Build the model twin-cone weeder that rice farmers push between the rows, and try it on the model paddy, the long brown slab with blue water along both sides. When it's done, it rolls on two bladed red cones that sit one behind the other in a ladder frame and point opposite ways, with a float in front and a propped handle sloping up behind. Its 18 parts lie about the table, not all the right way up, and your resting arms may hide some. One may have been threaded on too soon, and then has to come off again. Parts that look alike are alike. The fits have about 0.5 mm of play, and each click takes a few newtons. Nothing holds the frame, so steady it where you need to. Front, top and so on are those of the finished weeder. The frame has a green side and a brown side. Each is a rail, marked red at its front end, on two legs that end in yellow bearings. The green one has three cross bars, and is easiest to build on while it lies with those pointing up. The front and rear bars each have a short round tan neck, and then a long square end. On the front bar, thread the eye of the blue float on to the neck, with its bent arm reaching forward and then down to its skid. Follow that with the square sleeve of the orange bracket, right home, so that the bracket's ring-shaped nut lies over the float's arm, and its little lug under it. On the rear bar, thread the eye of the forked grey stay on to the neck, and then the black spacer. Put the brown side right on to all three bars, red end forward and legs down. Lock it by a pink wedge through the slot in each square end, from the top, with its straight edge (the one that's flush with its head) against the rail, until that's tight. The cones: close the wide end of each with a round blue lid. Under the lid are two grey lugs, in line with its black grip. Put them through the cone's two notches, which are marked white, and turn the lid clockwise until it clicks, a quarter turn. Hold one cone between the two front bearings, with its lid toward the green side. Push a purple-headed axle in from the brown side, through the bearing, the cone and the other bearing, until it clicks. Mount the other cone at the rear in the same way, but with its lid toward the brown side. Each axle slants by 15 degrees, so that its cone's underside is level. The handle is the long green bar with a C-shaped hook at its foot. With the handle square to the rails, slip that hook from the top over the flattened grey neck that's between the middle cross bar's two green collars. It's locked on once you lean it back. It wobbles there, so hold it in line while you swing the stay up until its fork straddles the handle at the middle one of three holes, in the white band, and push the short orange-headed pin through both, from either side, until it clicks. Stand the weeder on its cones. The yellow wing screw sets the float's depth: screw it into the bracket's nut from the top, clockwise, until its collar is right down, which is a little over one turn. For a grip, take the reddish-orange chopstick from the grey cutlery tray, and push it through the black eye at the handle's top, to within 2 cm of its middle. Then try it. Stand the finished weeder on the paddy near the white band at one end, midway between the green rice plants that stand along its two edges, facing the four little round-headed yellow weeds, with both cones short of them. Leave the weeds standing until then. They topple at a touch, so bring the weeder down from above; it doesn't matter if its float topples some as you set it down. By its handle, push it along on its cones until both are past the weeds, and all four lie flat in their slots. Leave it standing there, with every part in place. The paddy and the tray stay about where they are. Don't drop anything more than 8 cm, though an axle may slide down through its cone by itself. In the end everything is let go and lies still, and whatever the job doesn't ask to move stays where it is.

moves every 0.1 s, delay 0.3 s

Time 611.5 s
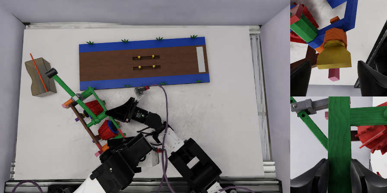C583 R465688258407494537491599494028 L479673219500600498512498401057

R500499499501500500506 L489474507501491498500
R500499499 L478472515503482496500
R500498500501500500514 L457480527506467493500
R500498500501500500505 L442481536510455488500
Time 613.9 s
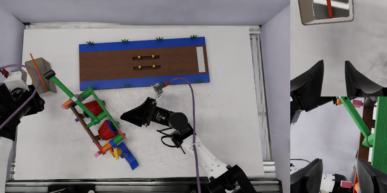C583 R486663255405496530504596526045 L397687273487585551597501523025

R469468546533518491500 L491490520509496501500
R459475553532522490500 L492489518508497501500
R449486555531524487500 L493490517507497501500
R448497558529527484500 L493490516507497500500
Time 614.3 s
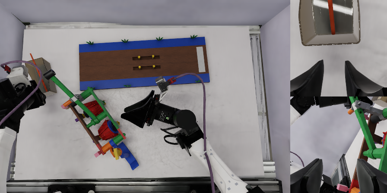C583 R484652261406494535514585551045 L395690277486584552597501525025

R449502556529530480500 L493491514506497500500
R450499554531532478500 L495494510504498500500
R450496545532533476500 L497498505
R451495539532534473500
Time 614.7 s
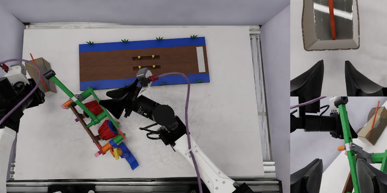C583 R469647271412492546530567568045 L394689279485582555596500526025

R454499527530534472500
R457500518528533471500
R465500507522527477500
R470498500517520483500
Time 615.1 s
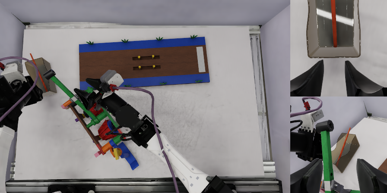C583 R448644280426492566561531573045 L393688281484580557596499528025

R486499502510514490500
R496497506506510496500
R503498509504507499500
R503497510503506501500
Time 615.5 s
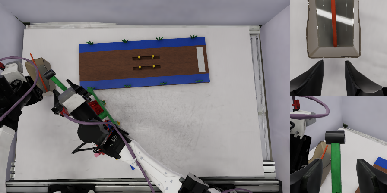C583 R435644276436491576576504565045 L393688281484580557596499528025

R501496509503504502500
R500496508502503503500
R499497506502502503500
R499498504501501503500
